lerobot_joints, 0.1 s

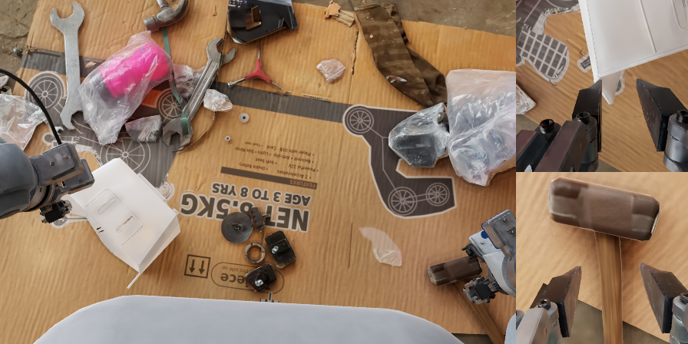R joints -81 75 46 94 -61 -41 -77, 223 -382 70, -1 2 -100, 53 -85 -3, 46. L joints -7 -20 90 -107 -48 42 2, 325 334 168, 15 2 -99, -87 -48 -14, 26. Camera 92 -1 1211, 27 1 -96, 5 -100 0
{"right_j1.pos": -80.9, "right_j2.pos": 75.1, "right_j3.pos": 46.3, "right_j4.pos": 94.5, "right_j5.pos": -60.7, "right_j6.pos": -41.4, "right_j7.pos": -77.3, "right_grip.pos": 46, "left_j1.pos": -7.2, "left_j2.pos": -19.9, "left_j3.pos": 90.1, "left_j4.pos": -107.2, "left_j5.pos": -48.0, "left_j6.pos": 42.2, "left_j7.pos": 2.4, "left_grip.pos": 25}

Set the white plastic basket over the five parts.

{"right_j1.pos": -80.9, "right_j2.pos": 75.1, "right_j3.pos": 46.3, "right_j4.pos": 94.5, "right_j5.pos": -60.7, "right_j6.pos": -41.4, "right_j7.pos": -77.3, "right_grip.pos": 47, "left_j1.pos": -29.0, "left_j2.pos": -37.9, "left_j3.pos": 114.2, "left_j4.pos": -91.6, "left_j5.pos": -68.3, "left_j6.pos": 42.4, "left_j7.pos": 16.0, "left_grip.pos": 26}
